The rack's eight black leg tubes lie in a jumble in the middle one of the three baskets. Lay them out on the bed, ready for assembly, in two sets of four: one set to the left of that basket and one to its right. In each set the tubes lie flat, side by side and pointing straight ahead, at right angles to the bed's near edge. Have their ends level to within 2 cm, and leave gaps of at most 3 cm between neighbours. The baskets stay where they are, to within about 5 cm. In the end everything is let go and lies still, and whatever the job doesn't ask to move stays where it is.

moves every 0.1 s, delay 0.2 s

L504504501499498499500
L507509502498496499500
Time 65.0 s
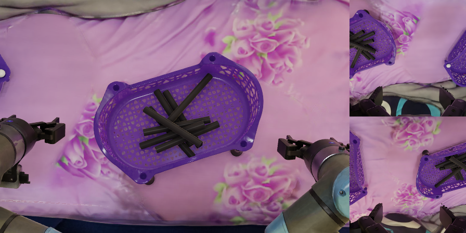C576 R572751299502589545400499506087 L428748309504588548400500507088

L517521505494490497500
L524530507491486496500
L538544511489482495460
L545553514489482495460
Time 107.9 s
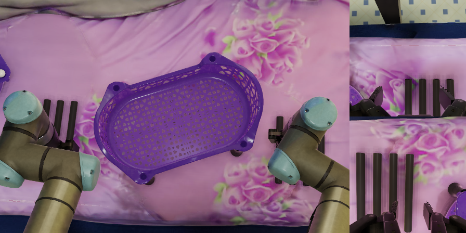C576 R580828313500600500400500507049 L420822300499599483400500506088

R500493501500500500519
R500499500500500500506
hold
hold
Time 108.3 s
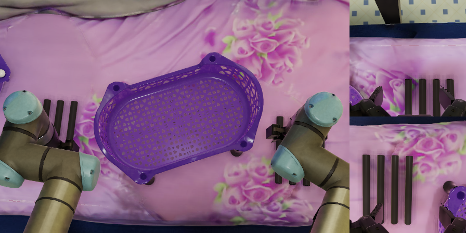C576 R580822313500600500400500507086 L420822300499599483400500506088

hold
hold
hold
hold
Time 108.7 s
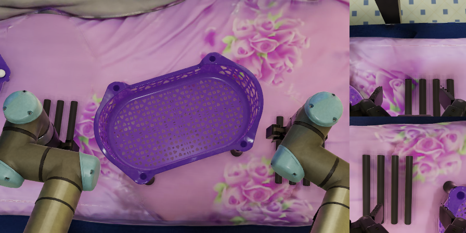C576 R580822313499600499400499507087 L420822300499599483400500506088

hold
hold
hold
hold
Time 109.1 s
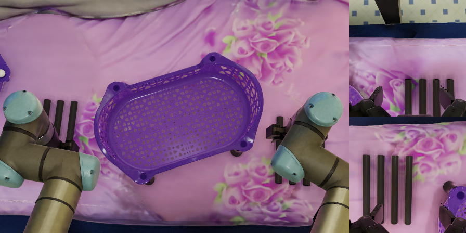C576 R580822313499600499400499507087 L420822300499599483400500506088

hold
hold
hold
hold
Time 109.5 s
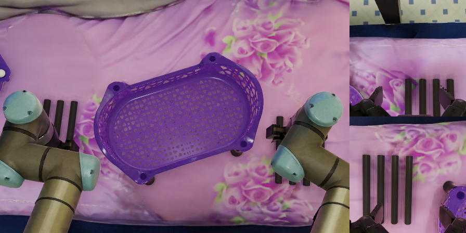C576 R580822313499600499400500507087 L420822300499599483400500506088

done
